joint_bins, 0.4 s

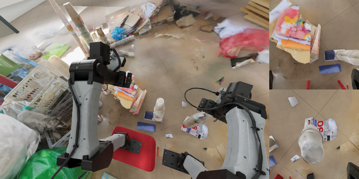R joints -17 80 65 -60 0 0, 278 -253 392, 26 -7 -96, -28 -96 -1, 93. L joints 12 78 101 -85 5 11, 279 215 563, 49 1 -87, 0 -100 -2, 98. Camera 35 -1 964, 43 28 -86, 29 -94 -16

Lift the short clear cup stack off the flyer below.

126 130 99 158 127 125 240 97 110 93 136 113 119 223
